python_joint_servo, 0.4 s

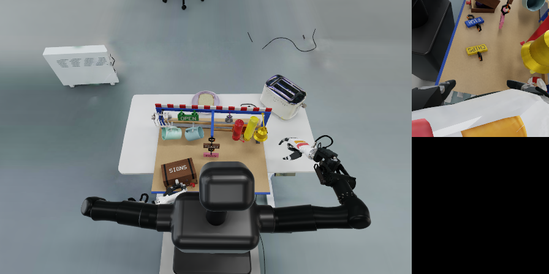R joints -3 -99 70 96 -56 12 22, 366 -345 261, -4 71 -70, 98 17 12, 69, tips -46 103 190, -50 195 197, -51 123 149, -71 125 142, -93 128 136. L joints -20 65 4 -116 -120 -11 38, 240 195 92, 87 3 -49, 3 -100 -1, 0, tips -1 145 166, 6 172 180, 17 140 131, 32 150 122, 53 158 115. Camera -172 33 1299, 51 1 -86, 3 -100 0
right.servo_j([-0.048, -1.733, 1.230, 1.678, -0.977, 0.204, 0.390])
right.gripper.move(0.069)
right.move_thumb(-0.046, 0.103, 0.190)
right.move_index(-0.050, 0.195, 0.197)
right.move_middle(-0.051, 0.123, 0.149)
right.move_ring(-0.071, 0.125, 0.142)
right.move_little(-0.093, 0.128, 0.136)
left.servo_j([-0.353, 1.140, 0.065, -2.020, -2.089, -0.191, 0.666])
left.gripper.move(0.000)
left.move_thumb(-0.001, 0.145, 0.166)
left.move_index(0.006, 0.172, 0.180)
left.move_middle(0.017, 0.140, 0.131)
left.move_ring(0.032, 0.150, 0.122)
left.move_little(0.053, 0.158, 0.115)

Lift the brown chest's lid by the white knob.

right.gripper.move(0.076)
left.servo_j([-0.364, 1.230, -0.054, -2.145, -2.169, -0.240, 0.613])
